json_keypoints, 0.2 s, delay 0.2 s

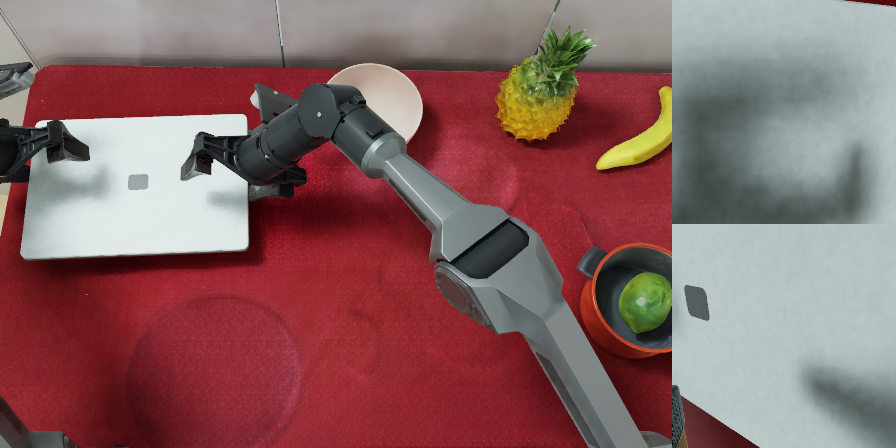R 396 166 83, -5 68 -73, 4 -73 -68, 100. L 424 400 80, 23 -43 -87, 7 -89 46, 100. Camera -10 11 961, 37 0 -93, 1 -100 0
{"right": {"points": [401.8, 85.2, 171.4, 393.5, 210.3, 123.9, 397.9, 122.4, 42.6]}, "left": {"points": [396.2, 451.6, 184.5, 428.7, 347.0, 107.1, 420.0, 453.3, 52.6]}}

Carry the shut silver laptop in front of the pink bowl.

{"right": {"points": [392.1, 87.2, 173.5, 384.3, 213.1, 128.0, 390.3, 126.7, 45.4]}, "left": {"points": [388.6, 444.8, 181.8, 419.2, 338.6, 105.8, 410.4, 444.0, 49.5]}}
